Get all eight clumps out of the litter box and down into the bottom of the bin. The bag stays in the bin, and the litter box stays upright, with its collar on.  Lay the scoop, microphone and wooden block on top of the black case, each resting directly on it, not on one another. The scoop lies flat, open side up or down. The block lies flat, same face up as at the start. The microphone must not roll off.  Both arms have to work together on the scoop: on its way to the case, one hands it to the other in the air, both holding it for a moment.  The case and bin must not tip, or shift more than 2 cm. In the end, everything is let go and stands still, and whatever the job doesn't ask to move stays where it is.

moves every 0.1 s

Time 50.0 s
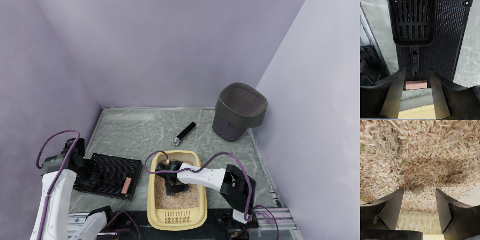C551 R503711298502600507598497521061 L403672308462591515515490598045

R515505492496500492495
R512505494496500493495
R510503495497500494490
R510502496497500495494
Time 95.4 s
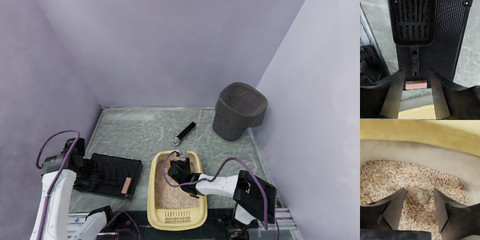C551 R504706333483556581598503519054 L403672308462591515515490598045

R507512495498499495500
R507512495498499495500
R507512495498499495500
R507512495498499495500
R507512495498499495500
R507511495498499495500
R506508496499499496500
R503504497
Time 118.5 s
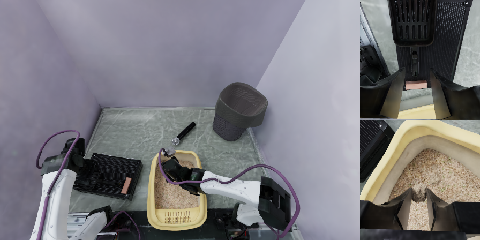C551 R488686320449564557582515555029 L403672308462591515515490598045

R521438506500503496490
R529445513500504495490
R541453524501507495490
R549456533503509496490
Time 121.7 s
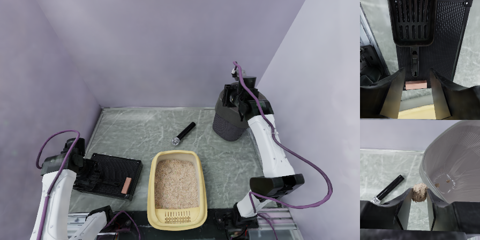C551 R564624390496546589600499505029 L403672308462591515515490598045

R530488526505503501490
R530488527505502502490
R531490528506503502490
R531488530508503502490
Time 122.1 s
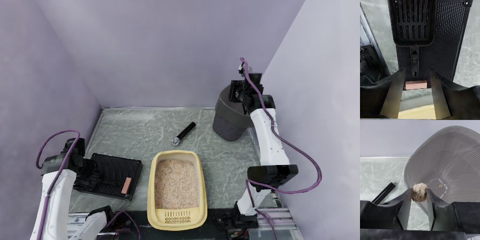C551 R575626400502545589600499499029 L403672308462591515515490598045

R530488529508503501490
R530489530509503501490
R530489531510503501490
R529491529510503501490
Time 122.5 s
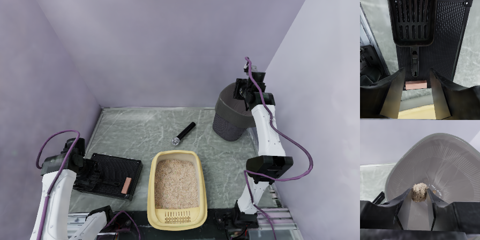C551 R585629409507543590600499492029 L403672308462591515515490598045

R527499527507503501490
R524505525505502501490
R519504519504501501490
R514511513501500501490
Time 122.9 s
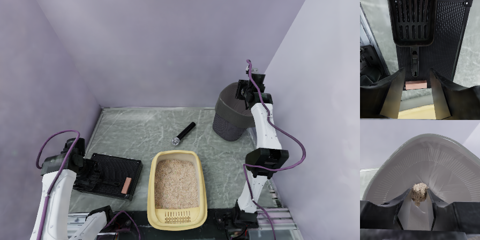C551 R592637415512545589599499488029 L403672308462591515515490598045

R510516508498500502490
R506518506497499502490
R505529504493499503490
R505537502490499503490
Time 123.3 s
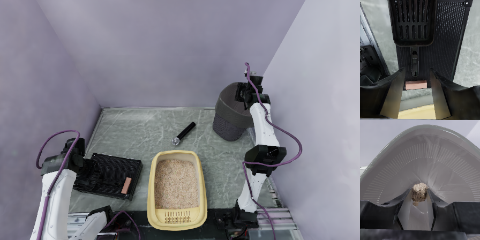C551 R594644418512549586599498487029 L403672308462591515515490598045

R505540499488499503490
R504531496490499503490
R503525495491499503490
R503517495493499503490
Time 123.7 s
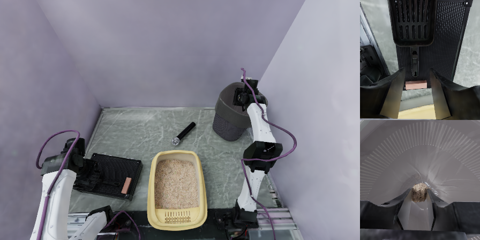C551 R594656418512558580599498487029 L403672308462591515515490598045

R503515496494499503490
R503514497495499503490
R503509497496499503490
R502503497498499503490
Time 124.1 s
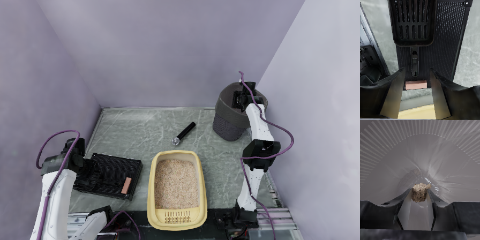C551 R595663417512564576599498487029 L403672308462591515515490598045

R502501498498499503490
R502500498498499503490
R502502499498499503490
R502502498498499503490
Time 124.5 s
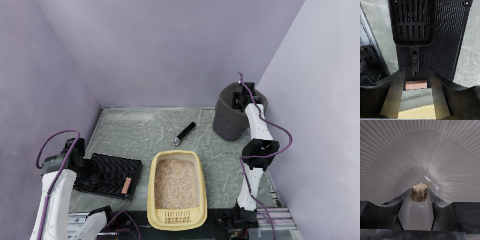C551 R595665417511566574599498487029 L403672308462591515515490598045

R502499498499499503515
R502494498500499502515
R502491499501499502515
R502490499
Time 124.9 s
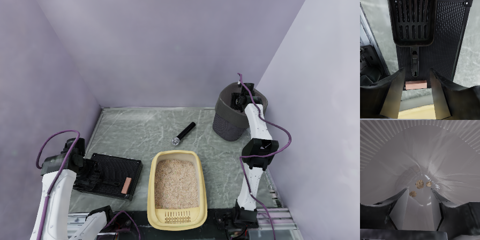C551 R595667417511567573599498487043 L403672308462591515515490598045

R502491499
R502493499
R502493499
R502493499
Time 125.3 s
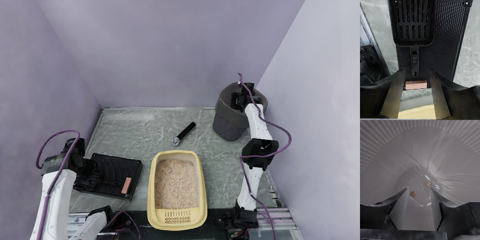C551 R595666417511567573599498487043 L403672308462591515515490598045

R502493499
R502492499
R502493499
R500495499
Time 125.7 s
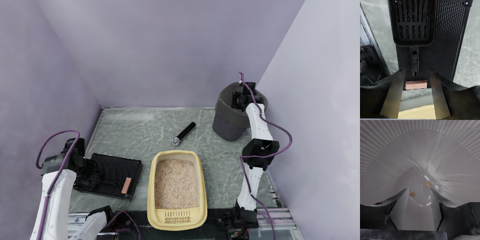C551 R596665417511567574599499487043 L403672308462591515515490598045

R499498498
R498499499
R498498499
R498498499
R499498499
R499498499
R499498499
R499498499
R499498499
R499498499
R499498499
R499498499
R499498499
R499498499
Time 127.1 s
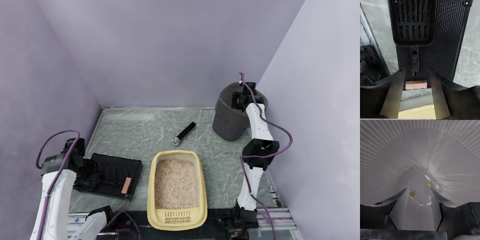C551 R595665417510567574599499488043 L403672308462591515515490598045

R500498499
R500498500
R500498500
R501498500
R501498500
R501498500
R500492500503501500500
R500486500504500500500
R499471500509500499500
R498455501513500499500
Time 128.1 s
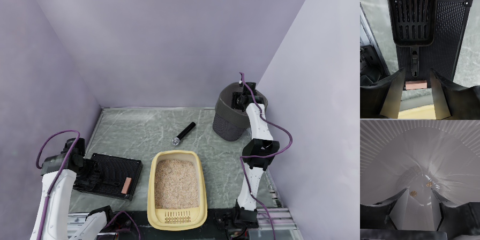C551 R595665417509567574599500488043 L403672308462591515515490598045

R497434501519500498500
R496414502525500497500
R497423502523500497500
R495423500523500497500
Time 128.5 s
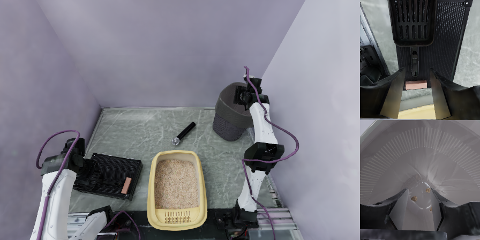C551 R595649417510554583599500488043 L403672308462591515515490598045

R494428499522500498500
R484439492518499499500
R475443484516498499500
R464454475512497500500
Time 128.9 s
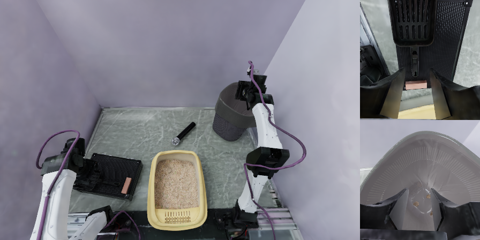C551 R592637415509544589599500490043 L403672308462591515515490598045

R459462471510497501500
R463470472508498501500
R466478473506499502500
R467483473504500503500
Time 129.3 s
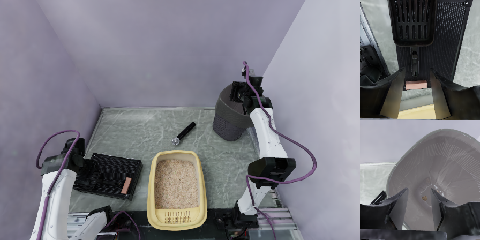C551 R580632406504542591600499496043 L403672308462591515515490598045

R467487472503501503500
R464487470503501503500
R464487468503501503500
R467487468502501504500
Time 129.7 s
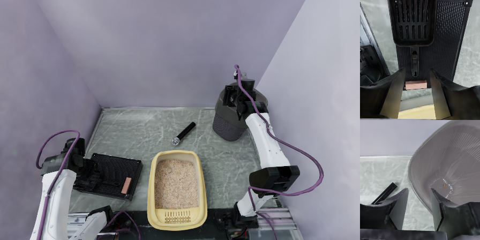C551 R568632397500543590600500500043 L403672308462591515515490598045

R468489468502501504500
R468492467501501504500
R468497466499502503500
R467497465499501503500
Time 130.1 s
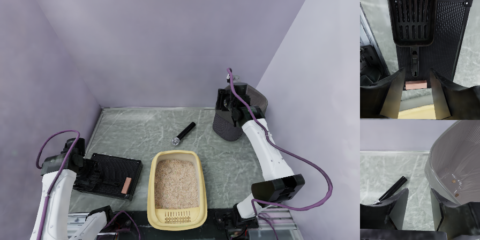C551 R557630389496544590600502504043 L403672308462591515515490598045

R468498465498502503500
R471500466498502503500
R472503466498502504500
R472507466498503504500
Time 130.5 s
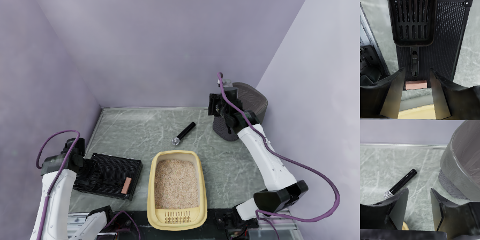C551 R546631379492546588600503507043 L403672308462591515515490598045

R475509467498503503500
R474511469498503503509
R475515470498503503509
R477517472498503503507
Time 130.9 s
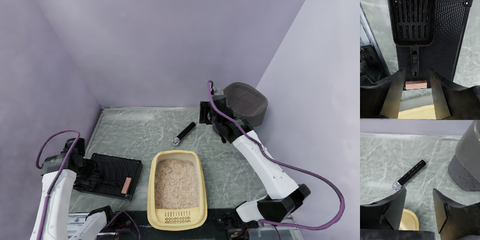C551 R535636370489549586599504510051 L403672308462591515515490598045

R477519472498503504500
R477519473499503504500
R477518474500503504500
R476516475501503505500
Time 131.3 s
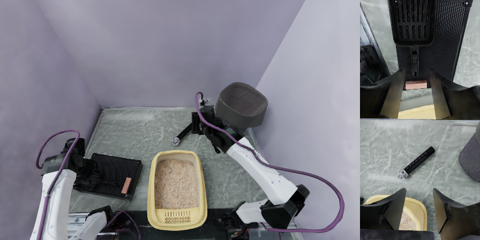C551 R527644361486555583599504513052 L403672308462591515515490598045

R475515476502503506500
R476514478502503506500
R475514478502503506500
R474514478502503506500
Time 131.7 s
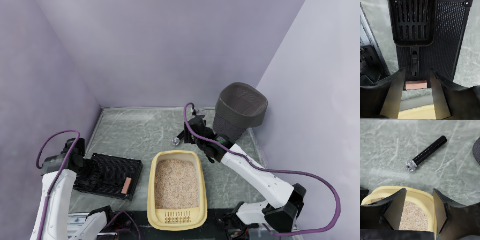C551 R518652353483557580598506517052 L403672308462591515515490598045

R475514479502503506500
R474516478502503506500
R474516478502504506500
R474517479502504505500
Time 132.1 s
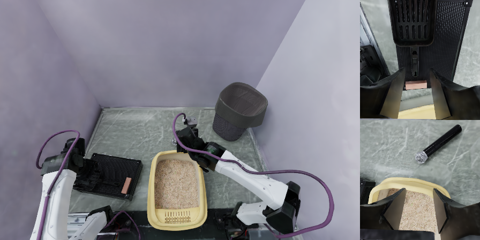C551 R508658345479558579598508520052 L403672308462591515515490598045

R473519479501504505500
R473522481501505505500
R474525482500505505500
R474528482500505505500
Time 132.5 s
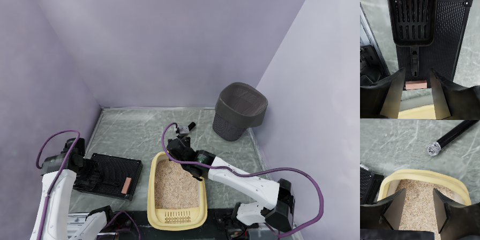C551 R499664337476559577597511522052 L403672308462591515515490598045

R474529483501505506500
R478526486502505505500
R481532490502505506500
R484535494503506506500
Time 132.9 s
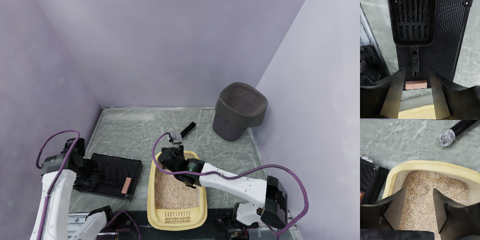C551 R492673331474559576596514523052 L403672308462591515515490598045

R489532497503506506500
R492535500504505505500
R494536502504505505500
R496536504505505505500
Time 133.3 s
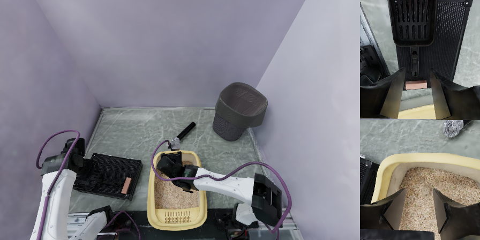C551 R490686330474559576596515521052 L403672308462591515515490598045

R497539503504504504500
R497536503504504504500
R497531503504504505500
R497518503504504505500
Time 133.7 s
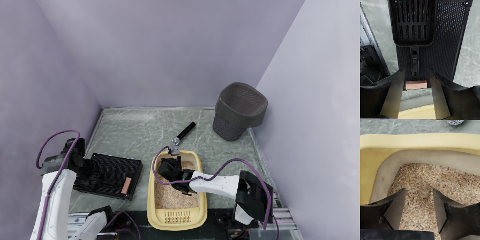C551 R490698330474559576597515521052 L403672308462591515515490598045

R498514502504504504500
R499512501504504504500
R501515501503504503500
R504518499502504501500
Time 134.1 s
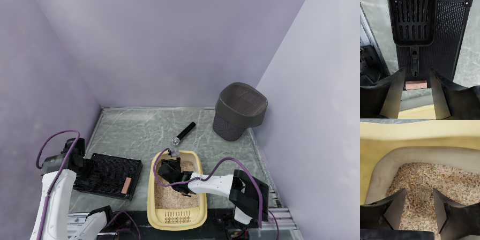C551 R489702331473558577596517521052 L403672308462591515515490598045

R504513500502504501500
R504509500502503501500
R505509499502502500500
R507511498501502499500
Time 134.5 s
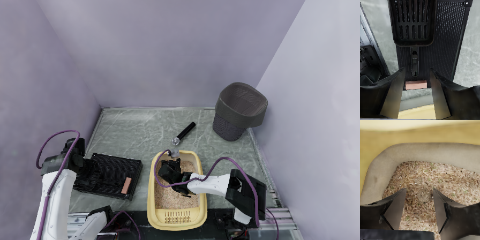C551 R489705331473558577596517521052 L403672308462591515515490598045

R508513497500502497500
R508513497500501497500
R507510498
R506508498
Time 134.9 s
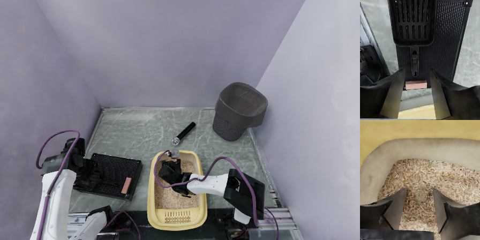C551 R490706330474559577596516521052 L403672308462591515515490598045

R505507498
R505506498
R505506498
R505506498
R505506498
R505506498
R505506498
R505506498
R505505498
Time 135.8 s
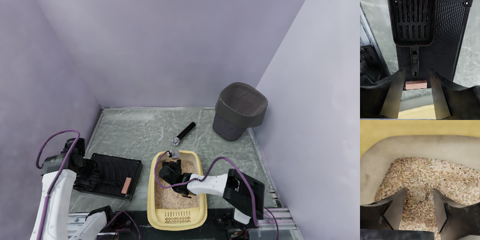C551 R491708330474559576597515521052 L403672308462591515515490598045

R503503499
hold
hold
hold
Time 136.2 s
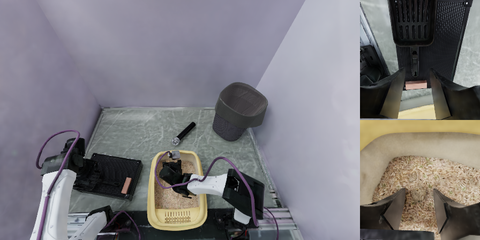C551 R491708330474559576597515521052 L403672308462591515515490598045

hold
hold
hold
hold
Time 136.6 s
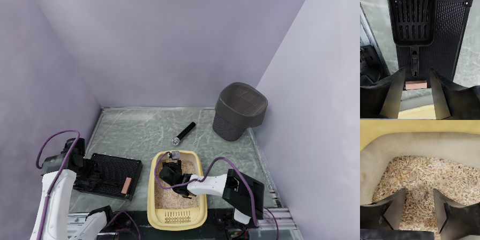C551 R491708330475559577597515521052 L403672308462591515515490598045

hold
hold
hold
hold
R500502500499500500494
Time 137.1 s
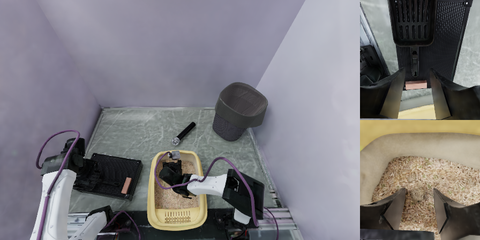C551 R491708330475558577597514520051 L403672308462591515515490598045

R500503500499500499494
R500503500499500499460
R500502500499500500460
R500500500499500500465
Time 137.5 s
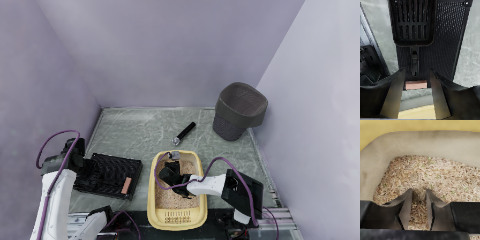C551 R491709330475559577597515520026 L403672308462591515515490598045

R503501500499500499475
R502501500499500499475
R503501501499500499475
R503501501
R503501500
R502501501
R502501501
R502500501
R502500501
R502500501
R502501501
R502500501
R502500500
R502500500
R502501501
R502500501
R502500501
R502500500
hold
R502500501
R502500501
R502500501
R502500500
hold
R501494500
R501489500
R501473500
R501456500500500500490
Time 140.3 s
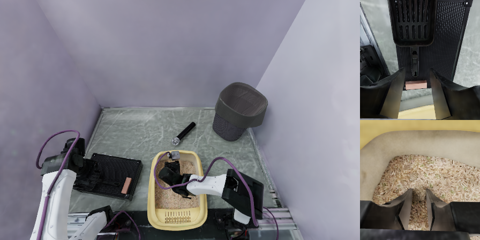C551 R491708329476560576597514520026 L403672308462591515515490598046

R500436501
R499422502
R502419504
R508424503500501499490
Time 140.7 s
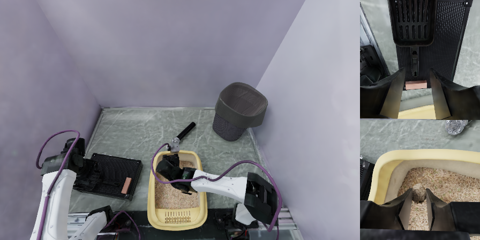C551 R489686330473557578596518521026 L403672308462591515515490598046

R521436508500502496490
R530444514500502495490
R543451524501503494490
R549453530502503495490
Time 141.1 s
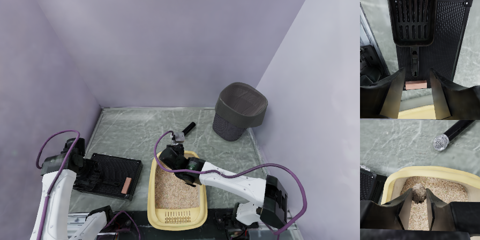C551 R496670337479557580598515515026 L403672308462591515515490598046

R549453532503502496490
R547453533504500497490
R544453533504499497490
R543452533504498498490
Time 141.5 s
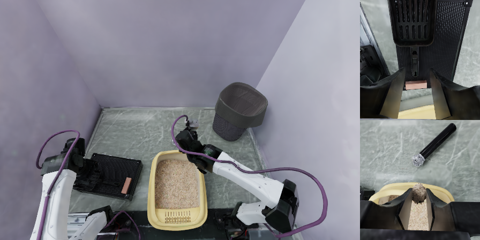C551 R513660349487555583599511508026 L403672308462591515515490598046

R542452533505498498490
R542451532505498498490
R541451532505497498490
R541450532505497498490
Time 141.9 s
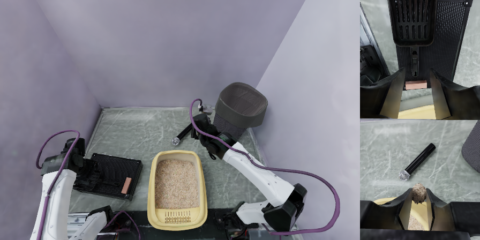C551 R528647362493552585600509503026 L403672308462591515515490598046

R540452533505497498490
R539457534505497497490
R537462534503497497490
R537463535503497496490
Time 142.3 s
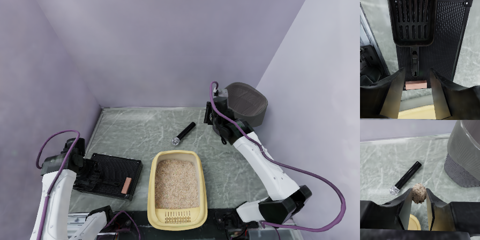C551 R543635374498547588600507498026 L403672308462591515515490598046

R533465531503497497490
R529468527503496497490
R525473522503496498490
R525477523503496498490
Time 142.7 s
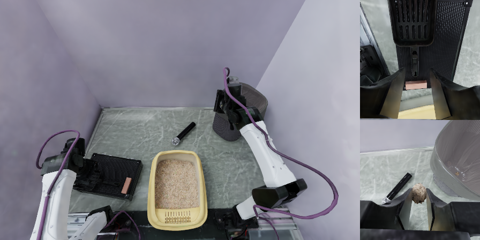C551 R554627384502545589600505495026 L403672308462591515515490598046

R526480524504496498490
R526483525504497498490
R527487526504497498490
R527490528505497498490
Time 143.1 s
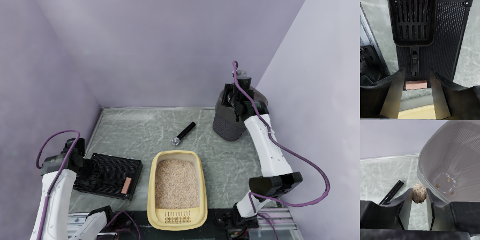C551 R565625392506544590600503492026 L403672308462591515515490598046

R528491528505497499490
R529491530506497499490
R528488533509497499490
R528486533510497499490
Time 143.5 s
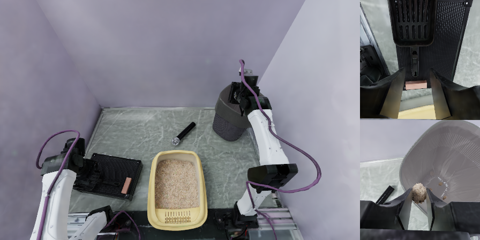C551 R576629400509545589599501489026 L403672308462591515515490598046

R528486534510497498490
R528484535511497498490
R528484534511497498490
R526493531508497498490
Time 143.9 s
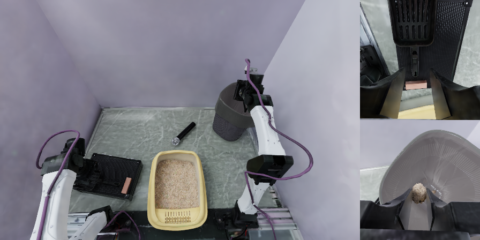C551 R587632410512543590599501486026 L403672308462591515515490598046

R525499529506497499490
R518499523505497499490
R511508517501496500490
R505514511498496500490
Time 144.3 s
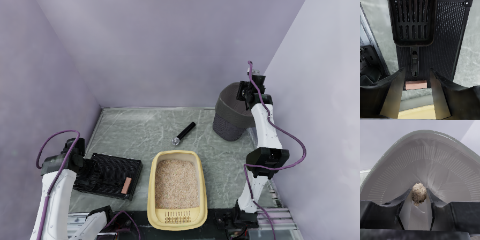C551 R594639416514545588599500484026 L403672308462591515515490598046

R503515508497496500490
R502523505493496501490
R501529503491496501490
R501531501490496502490
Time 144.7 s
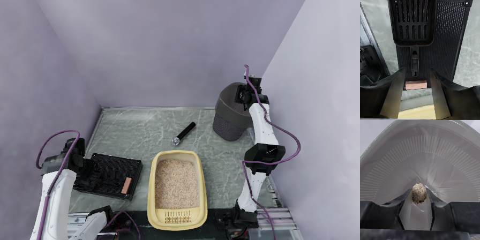C551 R595650417513554583599499485026 L403672308462591515515490598046

R500522499493496502490
R500517499494496502490
R499511500496497501490
R499510501497497501490
